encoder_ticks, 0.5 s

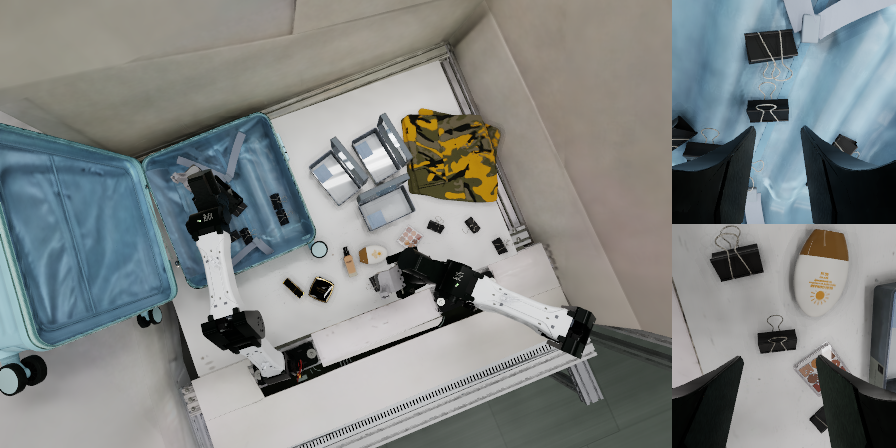R joints 44 64 45 -46 -14 -40, 155 -132 99, 13 45 -88, 99 -8 10, 66. L joints -5 129 119 -51 -9 -27, 526 276 107, 48 11 -87, 38 -92 9, 40. Camera 278 28 1061, 7 -3 -100, -36 -93 0
2552,2779,2559,1527,1892,1597,66,1995,3520,3397,1469,1951,1746,40

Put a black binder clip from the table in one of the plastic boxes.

2554,2786,2557,1550,1864,1556,66,1999,3533,3436,1440,1926,1737,40
